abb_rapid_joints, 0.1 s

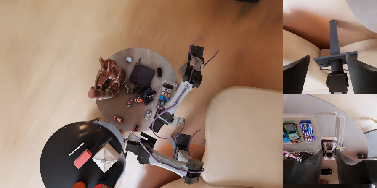R joints 66 128 112 -73 -11 -105, 189 98 82, -16 11 -98, 17 98 8, 27. L joints -7 87 69 -73 0 9, 219 289 130, -1 0 -100, -28 -96 0, 78. Camera 300 26 1290, 2 -4 -100, -99 -16 -1
T_ROB_R: MoveAbsJ [65.5,127.6,112.2,-72.8,-10.8,-105.0], vmax, fine, tool0;
T_ROB_R: g_MoveTo 27.4;
T_ROB_L: MoveAbsJ [-6.6,87.1,69.5,-73.2,0.3,9.4], vmax, fine, tool0;
T_ROB_L: g_MoveTo 78.0;

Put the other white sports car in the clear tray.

T_ROB_R: MoveAbsJ [65.7,127.6,109.3,-71.8,-10.7,-104.9], vmax, fine, tool0;
T_ROB_R: g_MoveTo 0.0;
T_ROB_L: g_MoveTo 79.2;
